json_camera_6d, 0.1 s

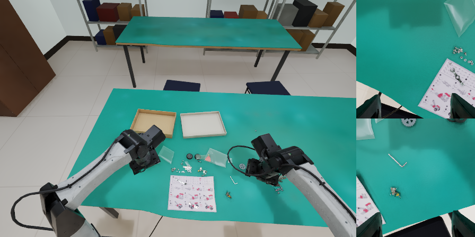R 323 236 700, 5 49 87, 92 31 -22, 65. L -135 196 722, -4 48 88, 89 -39 25, 65. Camera 883, 0 -66 -75
{"right": {"position": [0.323, 0.236, 0.700], "rotation": [0.382, -0.816, 0.435, 0.923, 0.312, -0.225], "gripper": 0.065}, "left": {"position": [-0.135, 0.196, 0.722], "rotation": [-0.463, -0.786, 0.409, 0.886, -0.391, 0.250], "gripper": 0.065}}

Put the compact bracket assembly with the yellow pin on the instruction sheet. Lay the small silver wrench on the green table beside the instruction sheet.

{"right": {"position": [0.307, 0.252, 0.716], "rotation": [0.478, -0.758, 0.443, 0.877, 0.379, -0.297], "gripper": 0.055}, "left": {"position": [-0.103, 0.209, 0.733], "rotation": [-0.597, -0.700, 0.393, 0.801, -0.486, 0.350], "gripper": 0.054}}
